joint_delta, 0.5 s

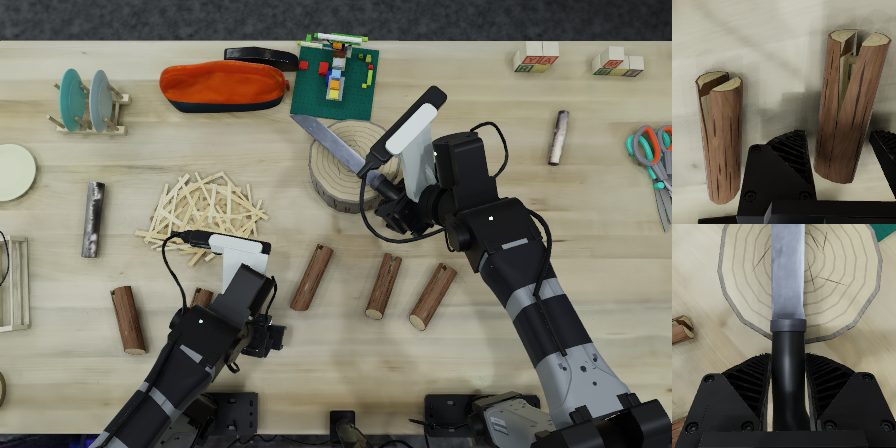R joints 16 93 71 -39 -18 -27, 372 -79 120, 35 42 -83, 75 -66 -2, 29. L joints -29 69 35 -55 0 -18, 145 168 13, 0 0 -100, -19 -98 0, 58. Camera 177 10 870, 19 0 -98, 1 -100 0

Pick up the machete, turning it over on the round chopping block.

R514532527521520531471 L500500500500500500499
